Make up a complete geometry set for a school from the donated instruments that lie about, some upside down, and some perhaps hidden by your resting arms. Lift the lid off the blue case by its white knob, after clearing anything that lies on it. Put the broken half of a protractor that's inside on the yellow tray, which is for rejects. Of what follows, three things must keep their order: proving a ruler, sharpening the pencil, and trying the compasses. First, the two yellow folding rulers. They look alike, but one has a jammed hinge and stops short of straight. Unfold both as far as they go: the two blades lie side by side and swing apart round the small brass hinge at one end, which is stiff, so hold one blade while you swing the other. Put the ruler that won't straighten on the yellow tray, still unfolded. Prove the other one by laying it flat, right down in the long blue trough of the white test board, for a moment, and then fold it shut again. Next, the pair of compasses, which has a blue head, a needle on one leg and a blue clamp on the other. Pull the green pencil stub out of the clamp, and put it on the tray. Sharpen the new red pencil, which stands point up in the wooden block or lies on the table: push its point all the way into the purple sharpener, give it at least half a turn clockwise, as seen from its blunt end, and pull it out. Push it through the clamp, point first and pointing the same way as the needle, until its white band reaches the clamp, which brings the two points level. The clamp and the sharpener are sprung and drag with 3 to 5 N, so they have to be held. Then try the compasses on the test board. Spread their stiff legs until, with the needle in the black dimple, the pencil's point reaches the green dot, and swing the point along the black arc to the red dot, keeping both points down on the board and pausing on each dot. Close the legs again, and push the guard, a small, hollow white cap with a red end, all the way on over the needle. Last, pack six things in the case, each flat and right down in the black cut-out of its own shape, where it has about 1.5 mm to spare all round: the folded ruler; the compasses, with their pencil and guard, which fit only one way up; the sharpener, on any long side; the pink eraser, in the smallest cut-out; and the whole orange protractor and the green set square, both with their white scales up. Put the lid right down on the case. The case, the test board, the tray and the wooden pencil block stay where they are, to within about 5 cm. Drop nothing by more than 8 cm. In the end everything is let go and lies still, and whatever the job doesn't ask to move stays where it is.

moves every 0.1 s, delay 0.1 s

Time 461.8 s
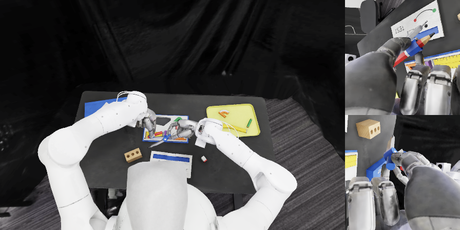C564 R496740335420542458513444418014e596703273 L474736335505572431494569572019e417649294

hold
hold
hold
L500500500500500500517
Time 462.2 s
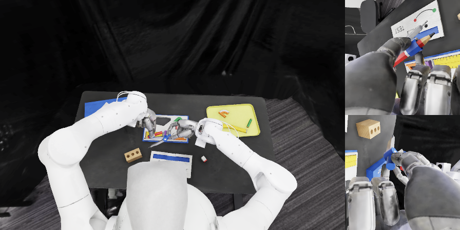C564 R496740335420542458513444418014e596703273 L474736335505572431494569572019e417649294

L500500500500500500517
L500499500500500500509
hold
hold
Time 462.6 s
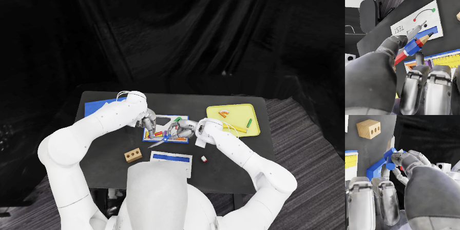C564 R496740335420542458513444418014e596703273 L474736335505572431494569572031e417649294

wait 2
L500496503
L500492508
L500490510
L500492506e509494500
L499496508501500498500e506495500
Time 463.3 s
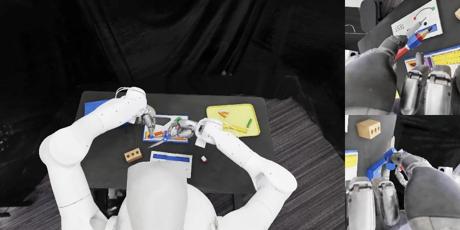C564 R496740335420542458513444418014e596703273 L473733338505572431494569572031e418649294

L498498512503500497500
L497500513503500496500
Re501494503 L497499514503500495500
Re501494503 L497499509502500497500
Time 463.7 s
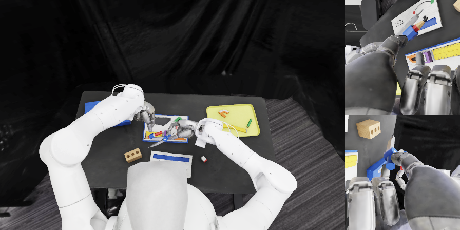C564 R496740335420542458513443419014e596703273 L472732343508575434497567575031e419649294

R500498500502498498490 L497505505503500497500
R500498499504495496490 L497511505504500495500
R499498499504495495490 L496513504504500494500
R499498499504496495490 L496512504504499494500
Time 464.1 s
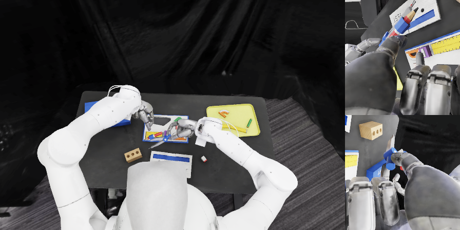C564 R496739335423547456514446417014e596701275 L471735346513577438501563578031e416651294

R499498499504495496490 L496511504504499495500e494503499
R499499499503496497490 L497512502503500496500e495503499
R499499499503497497490 L498512500503500496500
R499499499503496496490e500489506 L498513498503500496500
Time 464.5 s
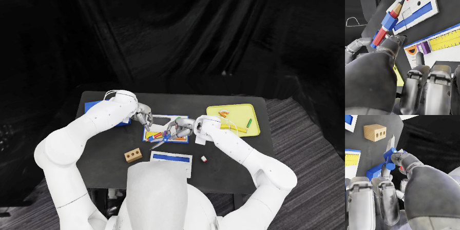C564 R495738335429554455516450415014e595699277 L469740347519580442505558581031e412653294

R499499499503496497490e500489507 L497513499503500496500
R499498499503497497490 L497514499503500496500
R499499499503497496490 L497514498503500496500
R499499499502497497490 L498512499502500497500
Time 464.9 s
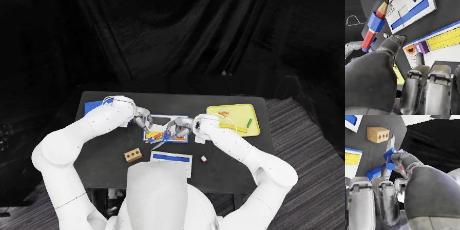C564 R495738334434559454518453413014e594697278 L468746346524581446508553584031e409656293

R499499499502496497490 L499512498502500497500
R500500499503496497490 L500513497502500497500
R499499498503497497490 L499513497502500497500
R499499498503497497490 L500513497502500497500
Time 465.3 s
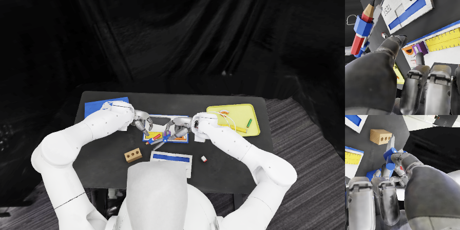C564 R495737334439564453521456413014e594696280 L468752345527582449511550586031e406659293

R499499499503497497490 L500514497502500497500
R498499498502496497490 L500514497502500497500
R499500498502496497490e499489506 L499513497502500498500
R500500499502498498490e500490504 L500508498
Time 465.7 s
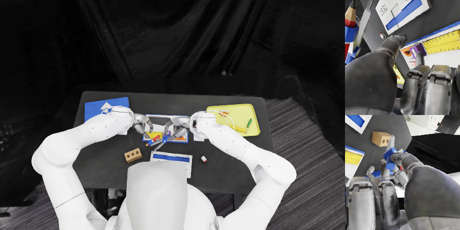C564 R494737333444569453523459412014e593694281 L468758344531582452513547588031e405663293

R499499500502498498490 L501508498501500498500
R498500499503497497490 L501512497502500497500
R498500498503497497490 L500513496502500498500
R499501497502497497490 L500513496501500498500
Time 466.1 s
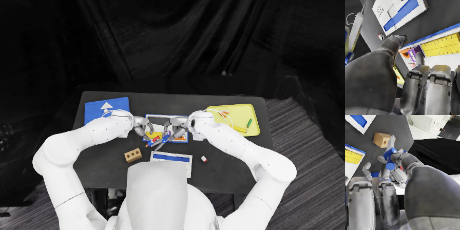C564 R493737333448572454525461411014e592692282 L468762343533582454514544589031e404666293

R499501497502497496490 L501513496501500497500
R498500498503497496490 L501513497502499497500
R498500498503496497490 L500513497
R499501498501498498490 L500508497501500499500
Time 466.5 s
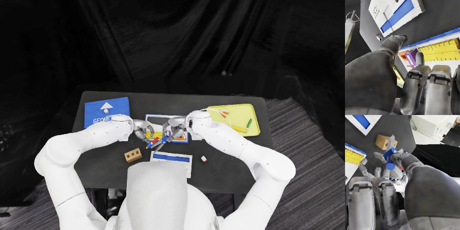C564 R492737332454577455527464411014e591691284 L469768342536582456515542590031e403669293

R495501496505494495490e496488507 L500503499
R491501493509490490490e492484512
R490500492509490490490
R490502491508490491490
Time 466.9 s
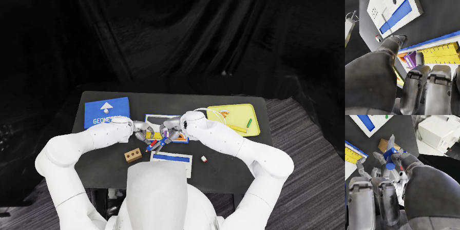C564 R490737330467585459533470411014e588688287 L469770341537582456515541590031e403670294

R493502494506493493490
R493502494506493493490
R491503492507491491490
R493503493505493493490
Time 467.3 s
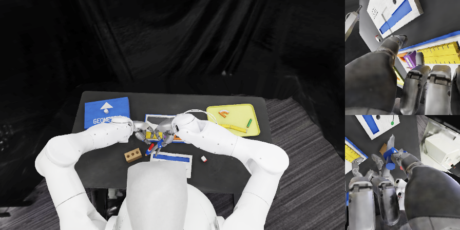C564 R486738327481592466541475412014e584685290 L469769341537582457515541590031e403670294

R494504493506493493490e491486508
R492506492508491491490e488484510
R493505494506493493490
R495506493505493493490
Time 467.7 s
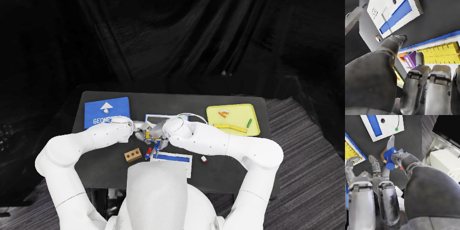C564 R482739324495596474549480415014e579682294 L469770341537582457515541590031e403670294

R494508492507492492490
R495507493506493493490
R497508494505493493490e488488507
R497510494506493492490e487487507
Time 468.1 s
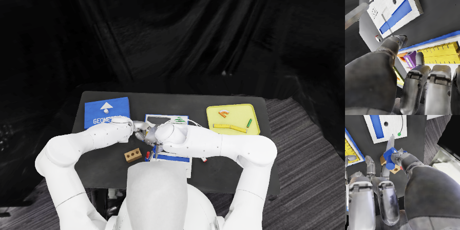C564 R479742321507598484556483419014e574680297 L469770341537582457515541590031e403670294

R496509494506494493490
R498507496504495495490
R500507497503496495490
R500508496503496495490
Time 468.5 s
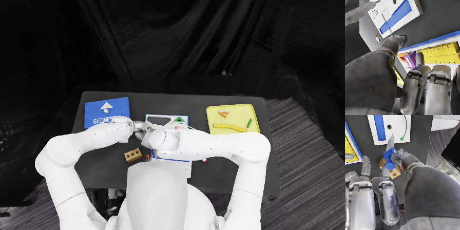C564 R477744319516598492561484423014e569678299 L469770341537582457515541590031e403670294

R500508496503496495490
R501507497503496496490
R501506498503497496490e493490503
R501506498502497496490e492490503
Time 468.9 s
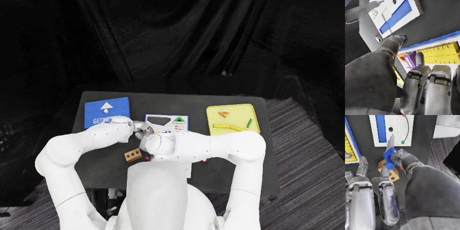C564 R475747317521598499565485426014e565677300 L469770341537582457515541590031e403670294

R502505498502498497490
R502505499502498497490
R502505499502498497490
R503505499501498497490
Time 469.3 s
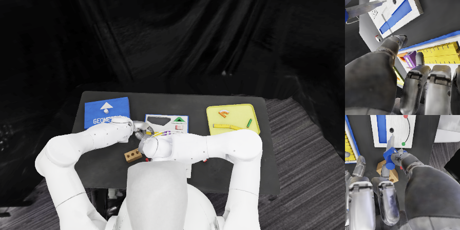C564 R475748316524597503567485427014e562676301 L469770341537582457515541590031e403670294

R503505499501498497490
R502504499502498497490
R503504499502499497490
R503504499501499498490
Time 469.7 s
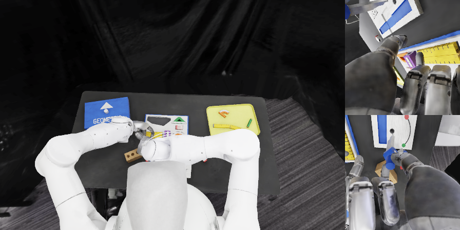C564 R474750315527596506569485429014e560676301 L469770341537582457515541590031e403670294

R503505499501498498490e495491501
R503505499501498497490e494490501
R502504500501499497490
R503504500501499497490
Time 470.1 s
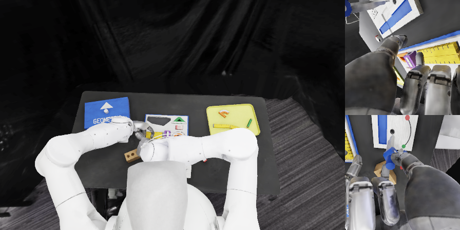C564 R473751315529595508570485430014e558674302 L469770341537582457515541590031e403670294

R504504499501498497490
R503504500502498497490
R503504500
R504503501
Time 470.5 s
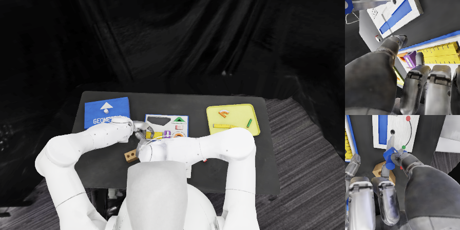C564 R473752314531595511572485432014e557674302 L469770341537582457515541590031e403670294

R505502501
R505502501
R505502502
R503501501
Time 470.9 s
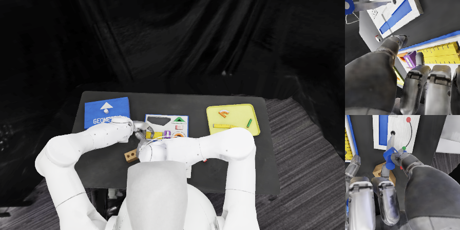C564 R473752314531594512571485432014e557674302 L469770341537582457515541590031e403670294

hold
hold
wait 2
R501501500500501502490
R501502501500502505490
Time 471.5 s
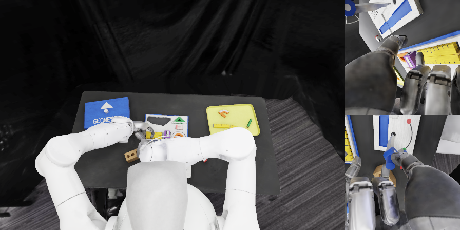C564 R474752314531594511571485431014e557674302 L469770341537582457515541590031e403670294

R501502501500501503490
R501502500
R500503500
R500503500
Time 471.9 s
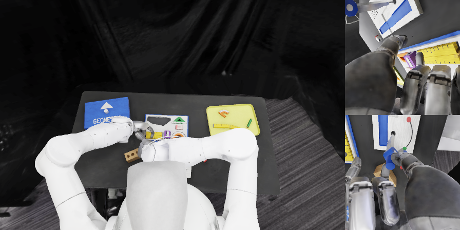C564 R474753315528595511571487431014e559674301 L469770341537582457515541590031e403670294

R500503500
R500503500
hold
R500502500
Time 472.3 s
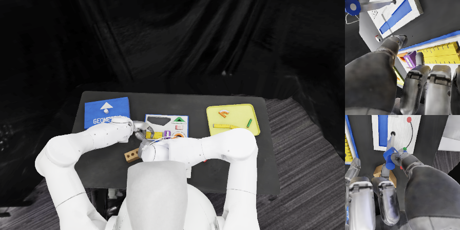C564 R474754314528595511571487431014e559675302 L469770341537582457515541590031e403670294

R500503500
R499502500
hold
hold
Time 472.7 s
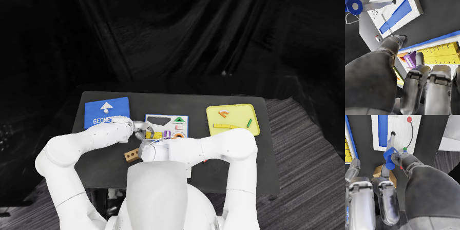C564 R474755315528595511571487431014e558675302 L469770341537582457515541590031e403670294

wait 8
R500500500
R501501500
R501501498500495500490
R501500496501490501490
R501500496501489501490
R501500497500489500490
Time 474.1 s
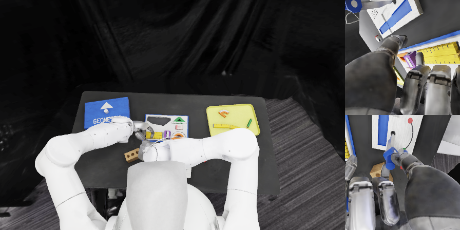C564 R474755314526595514578488438013e560674301 L469770341537582457515541590031e403670294

R502500496500489500490
R503500496501489501490
R502500497501489501490
R502500497501488500490
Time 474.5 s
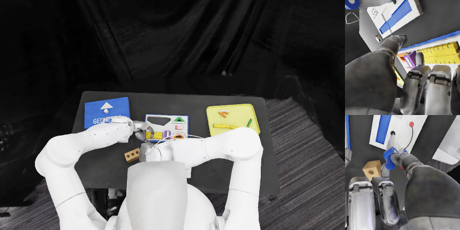C564 R475755312522596519587490452013e561670301 L469770341537582457515541590031e403670294

R503500497501488501490
R503500497500489501490
R503500497500489500490
R503500498500489500490
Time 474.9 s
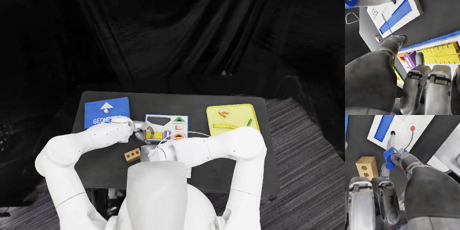C564 R476755311517596524595491469013e563667300 L469770341537582457515541590031e403670294

R503500498500489501490
R504500498501489501490
R504500498501489501490
R504500498500489501490
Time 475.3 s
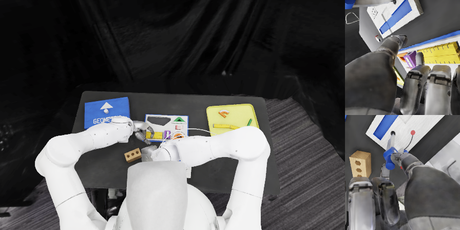C564 R477755310511596527599493486013e564664300 L469770341537582457515541590031e403670294

R504500498500489501490
R504500499500489501490
R504500499500489500490
R504500499500489500490
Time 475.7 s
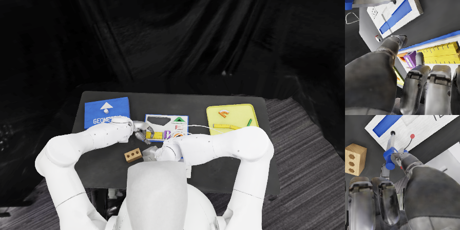C564 R478755309505596529600494503013e566663299 L469770341537582457515541590031e403670294

R504500499500489501490
R504500499500489501490
R504500500500488501490e494487499
R504500500500488501490e492485499
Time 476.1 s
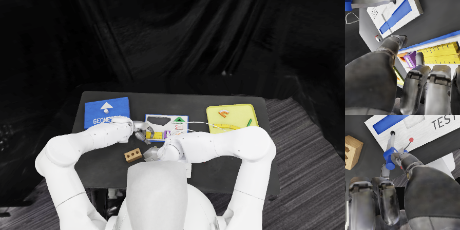C564 R480755309498596529598496521013e566661298 L469770341537582457515541590031e403670294

R504500500501489501490
R504500500500489501490
R504500501500489500490e490488500
R504500501500489501490e486483500
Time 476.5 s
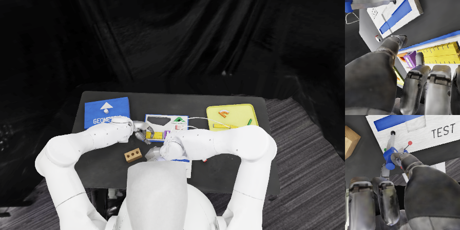C564 R481755308491596528593498538013e564657298 L469770341537582457515541590031e403670294

R504500501500489501490
R504500501500489500490
R503500500500494500490e487488499
R502501500500494501490e483485499
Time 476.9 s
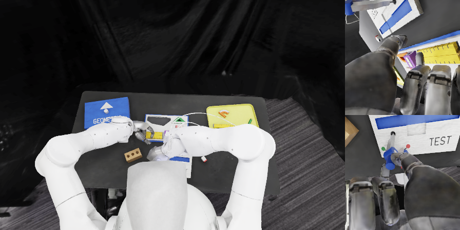C564 R483755309486595526586499551013e560653298 L469770341537582457515541590031e403670294

R503500501500491500490
R503500502500493500490
R503500502500493501490
R503501501500491501490e486493500
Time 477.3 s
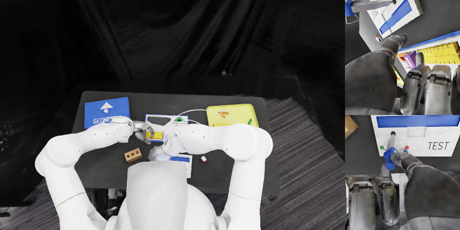C564 R484755309482595524579500561013e556650298 L469770341537582457515541590031e403670294

R502501501500494500490e484491499
R502500502500493499490
R503500502499490500490
R503501501500494500490
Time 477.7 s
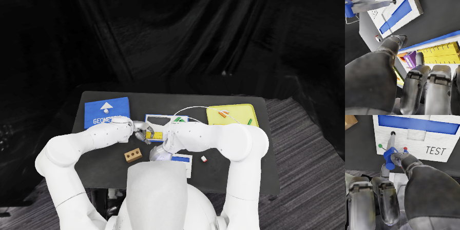C564 R484755310478595521571501570013e552648298 L469770341537582457515541590031e403670294

R502501499501498501490
R502501498502500501490
hold
hold
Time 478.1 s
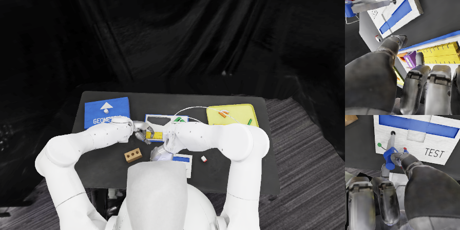C564 R485755309476595521569501573013e553649298 L469770341537582457515541590031e403670294

hold
hold
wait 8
R501494502500501501490 L500496498502498496540
R501488503500501502490 L500493495503495493540
